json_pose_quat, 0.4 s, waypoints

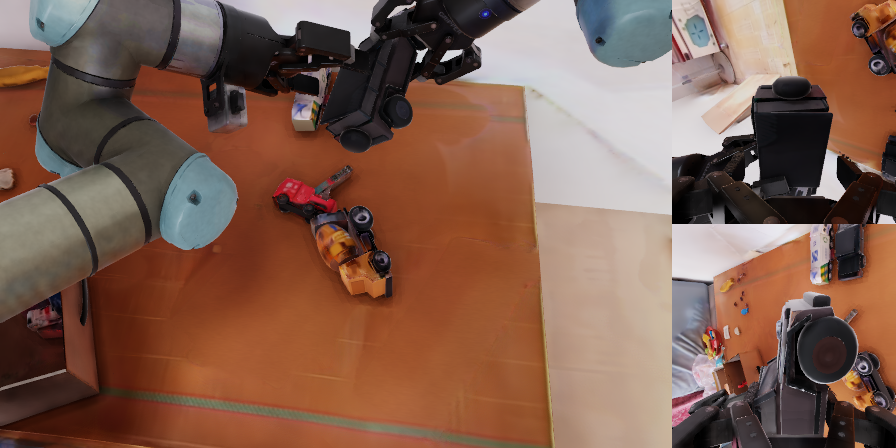R 530 -28 354, 3 71 -71, -10 -70 -71, 59. L 494 22 371, 31 -74 -60, 30 67 -68, 88. Camera -7 -16 856, 52 7 -85, 4 -100 -5
{"right": {"position": [0.530, -0.028, 0.354], "rotation": [0.384, -0.922, 0.054, 0.006], "gripper": 0.059}, "left": {"position": [0.494, 0.022, 0.371], "rotation": [0.207, 0.074, 0.890, -0.399], "gripper": 0.088}}

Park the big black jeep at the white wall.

{"right": {"rotation": [0.383, -0.922, 0.055, 0.006], "gripper": 0.019}, "left": {"position": [0.508, -0.012, 0.344], "rotation": [0.205, 0.069, 0.890, -0.400], "gripper": 0.087}}
